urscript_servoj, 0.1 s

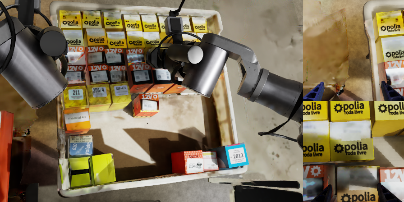R joints -54 -25 67 -71 -26 56 -25, 466 -75 97, 50 6 -87, 10 -100 -1, 54. L joints -26 53 -38 -106 26 63 38, 444 255 188, 56 0 -83, 0 -100 1, 70. Camera 139 210 845, 23 -31 -92, -7 -95 31
servoj([-0.9356, -0.4332, 1.1776, -1.2347, -0.4588, 0.9757, -0.4430]) # right
rq_move(121) # right
servoj([-0.4567, 0.9240, -0.6572, -1.8561, 0.4523, 1.1032, 0.6601]) # left
rq_move(82) # left

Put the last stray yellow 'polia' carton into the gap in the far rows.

servoj([-0.9364, -0.4334, 1.1772, -1.2324, -0.4594, 0.9811, -0.4428]) # right
rq_move(120) # right
rq_move(83) # left
